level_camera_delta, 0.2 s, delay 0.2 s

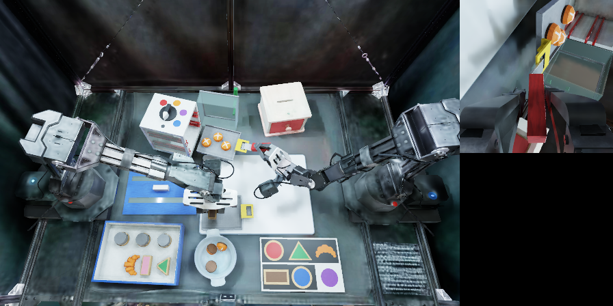R 86 781 384, -62 42 66, -46 -88 12, 15. L -63 827 191, 2 100 0, -100 2 2, 25. Camera 878, -1 91 42, 100 1 0

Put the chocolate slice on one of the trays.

R500500500500500500485 L498519498500500502512
